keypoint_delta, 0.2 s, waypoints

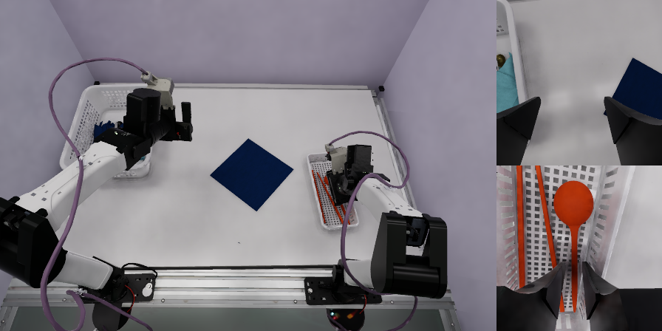R 293 843 410, -1 88 47, 97 -11 23, 21. L -198 663 541, 17 51 84, 99 -7 -15, 86. Camera 869, 1 85 52, 100 -1 0

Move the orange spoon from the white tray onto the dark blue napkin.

R499503502504499501496501498 L500500500
